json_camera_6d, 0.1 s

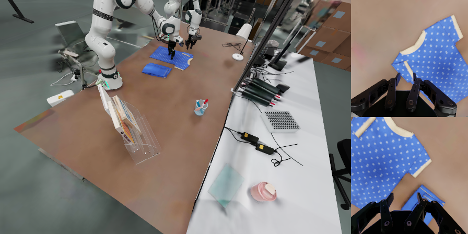R -52 -612 1386, -16 60 79, 31 78 -54, 75. L 154 -776 1527, -16 55 82, -87 30 -38, 40. Camera 869, 9 -58 -81
{"right": {"position": [-0.052, -0.612, 1.386], "rotation": [0.938, -0.161, 0.308, 0.311, 0.785, -0.536], "gripper": 0.075}, "left": {"position": [0.154, -0.776, 1.527], "rotation": [0.458, 0.776, -0.434, -0.874, 0.303, -0.380], "gripper": 0.040}}

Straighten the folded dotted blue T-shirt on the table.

{"right": {"position": [-0.110, -0.604, 1.367], "rotation": [0.981, -0.016, 0.192, 0.143, 0.728, -0.670], "gripper": 0.075}, "left": {"position": [0.135, -0.786, 1.530], "rotation": [0.597, 0.687, -0.416, -0.796, 0.443, -0.411], "gripper": 0.040}}
